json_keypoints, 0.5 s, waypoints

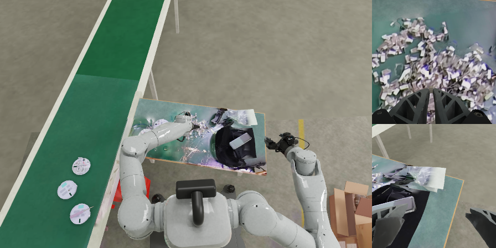R 389 -442 219, 80 15 -58, 16 -99 -3, 79. L 573 -9 40, 43 -17 -89, -20 -98 9, 4. Camera -105 27 1299, 49 -1 -87, -5 -100 -2
{"right": {"points": [293.0, -459.1, 288.6, 381.4, -392.8, 220.6, 397.4, -490.3, 218.1]}, "left": {"points": [520.6, 11.1, 146.0, 570.3, -20.4, 40.7, 574.9, 2.8, 38.7]}}

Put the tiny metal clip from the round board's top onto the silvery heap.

{"right": {"points": [292.7, -459.0, 288.3, 381.2, -392.8, 220.3, 397.1, -490.2, 217.9]}, "left": {"points": [520.7, 9.1, 144.0, 569.1, -30.9, 39.6, 577.0, 10.1, 36.0]}}
